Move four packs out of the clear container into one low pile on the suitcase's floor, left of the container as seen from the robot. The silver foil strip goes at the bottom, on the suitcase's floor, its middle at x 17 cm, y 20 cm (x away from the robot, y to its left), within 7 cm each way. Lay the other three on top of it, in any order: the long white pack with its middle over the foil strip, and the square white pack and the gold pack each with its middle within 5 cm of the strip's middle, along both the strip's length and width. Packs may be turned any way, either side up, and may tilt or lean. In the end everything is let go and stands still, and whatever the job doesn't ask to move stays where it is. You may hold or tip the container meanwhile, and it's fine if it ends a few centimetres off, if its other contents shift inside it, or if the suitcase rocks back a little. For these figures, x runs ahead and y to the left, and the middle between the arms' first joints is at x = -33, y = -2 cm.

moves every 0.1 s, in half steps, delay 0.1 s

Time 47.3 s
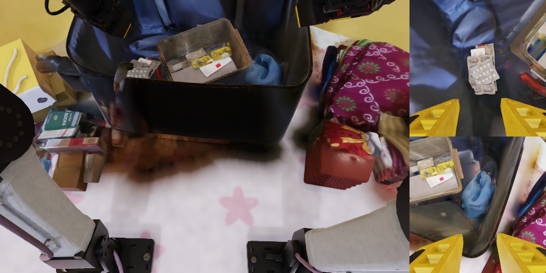C564 R548560337489588547597500523035 L445577363504589546588519456044

R499504501 L504492493500496494500
R497504500 L503490494503496494500
R497504500 L504490496503496494500
R497504500 L503490497503496494500
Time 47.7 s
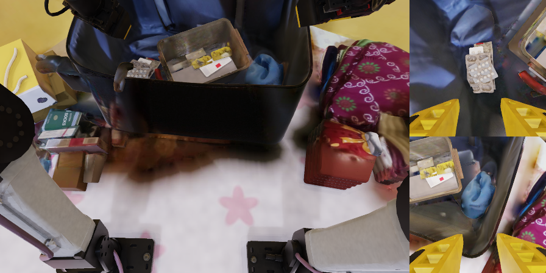C564 R548560337489588547597500522035 L445577362504589545588518456044

R497504500 L503490497503496494500
R499504501 L503490497503496494500
R497504500 L503490497504496496500
R499504501 L503490497504496496500
R499504501 L503490497504496496500
R499504501 L503490497504496496500
R499504501 L501490496504496496500
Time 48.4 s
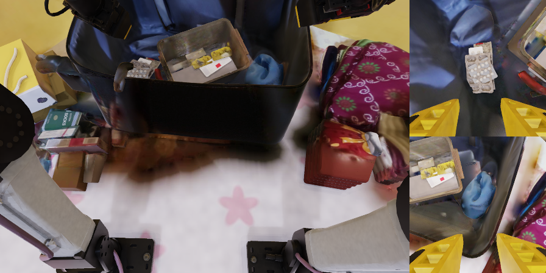C564 R548560337489588547597500523035 L445577362505589545588518456044

R499504501 L503492497
R499504501 L501494499
R499504501
hold
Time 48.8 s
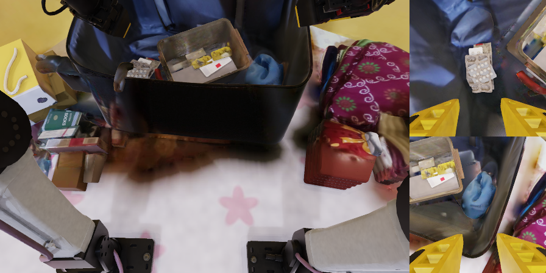C564 R548560337489588547597501523035 L445576361505589546589517457044

hold
hold
hold
hold
L500498503
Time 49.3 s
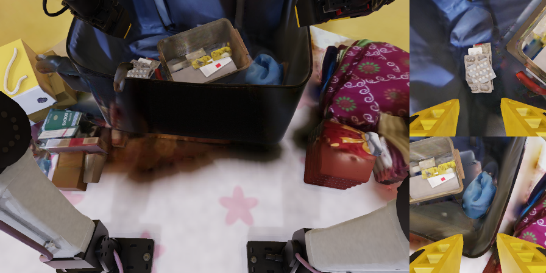C564 R547560337488588547597501523035 L446576361505589546589517457044

hold
hold
hold
hold
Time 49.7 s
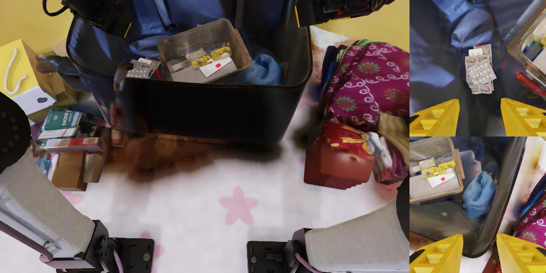C564 R548560338488588547597501523035 L446576362506588547589517458044

hold
hold
hold
hold
hold
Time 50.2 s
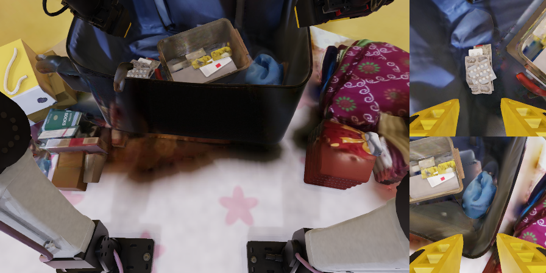C564 R548560338488588546597501523035 L446576362506588547589517458044

hold
hold
hold
hold
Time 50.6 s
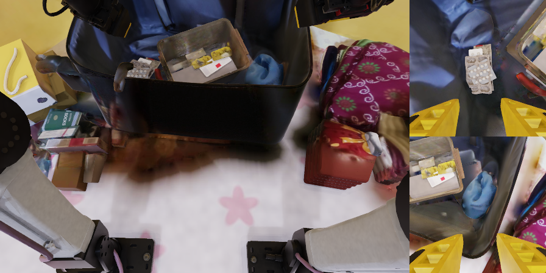C564 R548560338488588546597501523035 L446576362506588547589517458044

hold
hold
hold
hold
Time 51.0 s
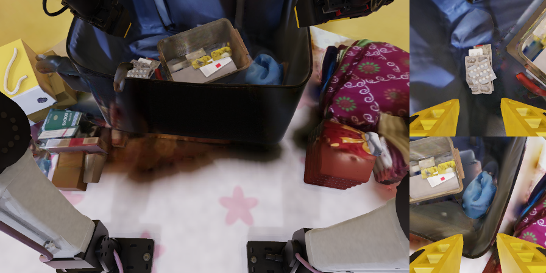C564 R548560338488588546597501523035 L446576362506588547589517458044

done
